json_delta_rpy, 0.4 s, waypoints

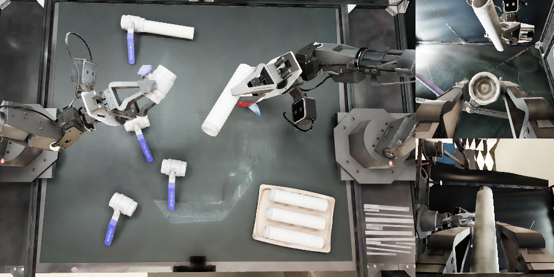R 56 -60 293, -48 85 25, 7 -24 97, 32. L 63 81 292, 42 -88 22, 10 -20 -97, 42. Camera -116 6 863, 15 -3 -99, 0 -100 4

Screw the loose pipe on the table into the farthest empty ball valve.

{"right": {"position": {"x": 41.0, "y": -9.2, "z": 38.5}, "rotation": {"roll": 12.5, "pitch": -11.6, "yaw": -0.7}, "grip": 0.00}, "left": {"position": {"x": -17.5, "y": 2.6, "z": 40.9}, "rotation": {"roll": -11.0, "pitch": 11.4, "yaw": 0.1}, "grip": 0.00}}
